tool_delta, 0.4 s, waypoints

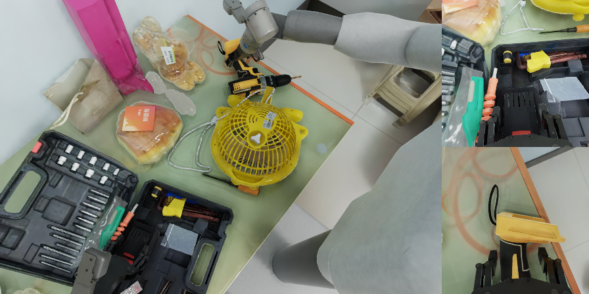R 58 715 630, -14 92 38, 88 -6 46, 59. L -206 688 59, 30 55 78, 93 0 -36, 57. Camera 758, 0 91 41, 100 0 0

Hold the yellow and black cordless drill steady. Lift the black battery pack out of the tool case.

R500499512500500500499 L495500510500500500499
